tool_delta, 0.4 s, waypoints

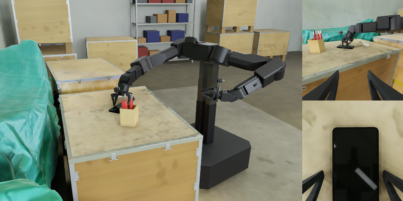R -190 608 1576, -18 90 -39, -90 0 43, 99. L 322 518 1563, -98 -8 16, 16 0 99, 49. Base. Camera 628, 0 34 94, 100 0 0

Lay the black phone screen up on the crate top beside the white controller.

R491503493499497502501 L499500500500500499501 B500500500
